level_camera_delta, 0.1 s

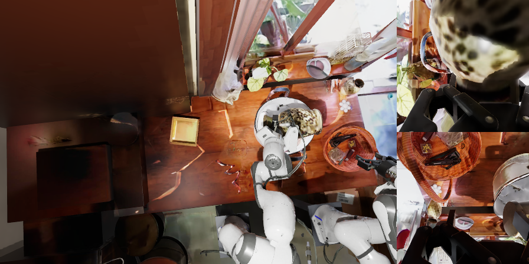R 776 1175 39, -9 88 47, -99 -4 -11, 89. L 398 1291 210, 28 75 60, 10 60 -80, 81. Camera 1401, 0 99 13, 100 0 0

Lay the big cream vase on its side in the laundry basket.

L502483505503496494461
